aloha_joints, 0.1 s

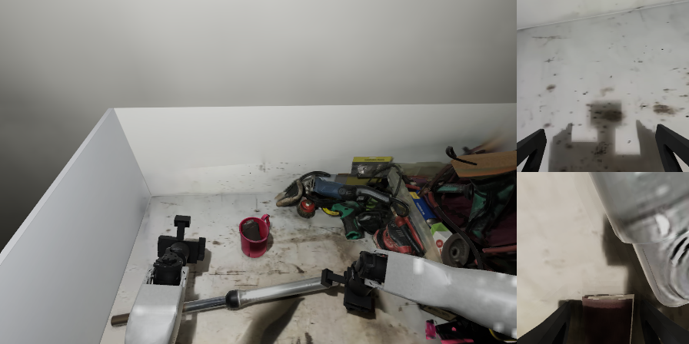R joints -49 -52 92 94 -22 -51 32, 452 -229 14, 0 3 -100, 96 -28 -1, 56. L joints -6 8 0 -98 1 41 0, 596 286 108, 79 7 -61, -1 -99 -13, 89. Torso joints -204. Base. Camera 156 62 836, 72 -1 -69, 0 -100 1
[-0.103, 0.146, 0.003, -1.715, 0.014, 0.709, 0.000, 0.99, -0.863, -0.915, 1.614, 1.648, -0.379, -0.894, 0.550, 0.62, -0.204, 0.000, 0.000, 0.000]

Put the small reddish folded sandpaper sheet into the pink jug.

[-0.103, 0.146, 0.003, -1.715, 0.014, 0.709, 0.000, 0.99, -0.858, -0.915, 1.613, 1.648, -0.381, -0.895, 0.552, 0.52, -0.204, 0.000, 0.000, 0.000]
